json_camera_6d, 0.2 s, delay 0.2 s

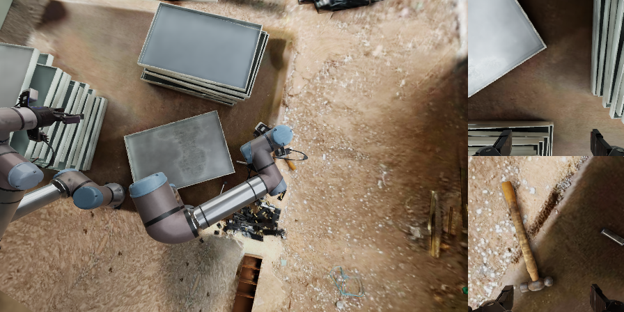R 186 -75 988, 5 -1 100, -94 33 5, 88. L -695 -185 832, 13 -31 94, -96 -29 4, 88. Camera 1211, 0 -13 -99
{"right": {"position": [0.186, -0.075, 0.988], "rotation": [0.330, 0.944, -0.005, -0.943, 0.330, 0.048], "gripper": 0.088}, "left": {"position": [-0.695, -0.185, 0.832], "rotation": [-0.264, 0.905, 0.333, -0.956, -0.292, 0.036], "gripper": 0.088}}

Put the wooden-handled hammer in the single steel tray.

{"right": {"position": [0.274, -0.065, 1.125], "rotation": [0.538, 0.837, -0.100, -0.843, 0.535, -0.058], "gripper": 0.088}, "left": {"position": [-0.695, -0.185, 0.831], "rotation": [-0.264, 0.905, 0.333, -0.956, -0.292, 0.036], "gripper": 0.088}}
